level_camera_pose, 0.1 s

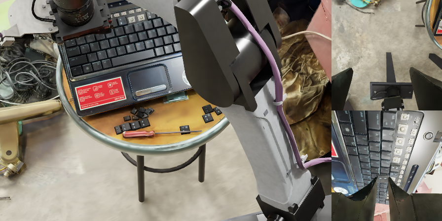R -113 584 508, -7 95 30, -32 -31 90, 15. L -359 396 323, -12 88 46, 97 0 26, 87. Camera 713, 0 87 50, 100 0 0
R472646377493595530468469590015 L410599331488588546597500526087

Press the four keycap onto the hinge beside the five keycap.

R471644381492593535473464589008
